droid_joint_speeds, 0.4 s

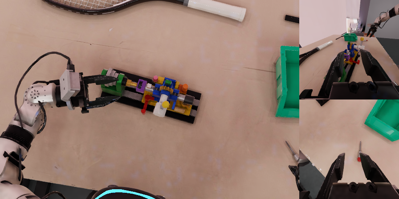R joints -55 -94 87 32 68 -7 60, 250 -335 69, 35 43 -83, 72 -69 -4, 37. L joints -31 57 -29 19 -63 -14 -63, 311 113 145, 35 -94 3, -94 -35 2, 38. Camera 81 -19 936, 27 6 -96, 22 -98 0

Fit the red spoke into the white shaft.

[0.23, 0.07, -0.34, 0.18, -0.20, 0.13, 0.04, 0.54, 0.00, 0.00, 0.00, 0.00, 0.00, 0.00, 0.00, 0.52]
